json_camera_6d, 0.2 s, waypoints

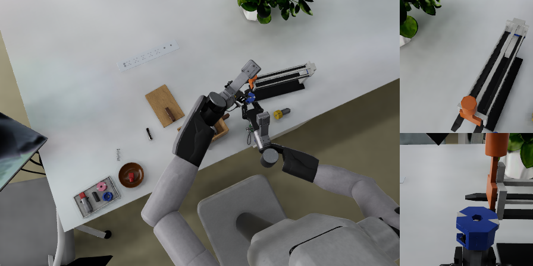R 206 -132 1093, -25 -89 37, 97 -25 5, 25. L 154 -166 964, 45 -36 82, 71 70 -8, 47. Camera 1120, 0 -22 -98
{"right": {"position": [0.206, -0.132, 1.093], "rotation": [-0.045, -0.376, -0.926, 0.966, -0.251, 0.055], "gripper": 0.025}, "left": {"position": [0.154, -0.166, 0.964], "rotation": [0.538, -0.618, -0.573, 0.712, 0.697, -0.084], "gripper": 0.047}}

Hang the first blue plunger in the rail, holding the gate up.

{"right": {"position": [0.206, -0.132, 1.093], "rotation": [-0.046, -0.377, -0.925, 0.967, -0.251, 0.054], "gripper": 0.012}, "left": {"position": [0.159, -0.170, 0.964], "rotation": [0.459, -0.678, -0.574, 0.756, 0.637, -0.147], "gripper": 0.046}}
